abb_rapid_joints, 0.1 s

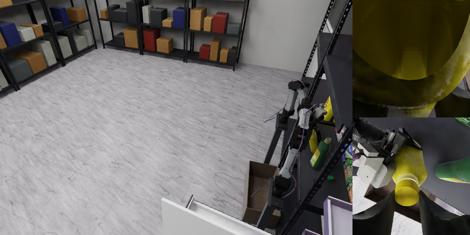R joints 85 112 120 -64 38 42, 127 45 250, 66 38 -65, 51 -86 1, 32. L joints -47 83 28 32 35 41, 203 73 94, 11 -94 -32, -90 4 -43, 54. Camera -277 -1420 1267, -31 73 -61, 92 39 0
T_ROB_R: MoveAbsJ [84.9,112.1,119.5,-64.0,38.3,42.3], vmax, fine, tool0;
T_ROB_R: g_MoveTo 31.6;
T_ROB_L: MoveAbsJ [-46.7,83.4,28.0,32.3,34.7,40.8], vmax, fine, tool0;
T_ROB_L: g_MoveTo 53.7;

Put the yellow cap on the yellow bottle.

T_ROB_R: MoveAbsJ [84.7,112.7,118.8,-62.7,41.5,46.9], vmax, fine, tool0;
T_ROB_R: g_MoveTo 0.0;
T_ROB_L: g_MoveTo 15.1;
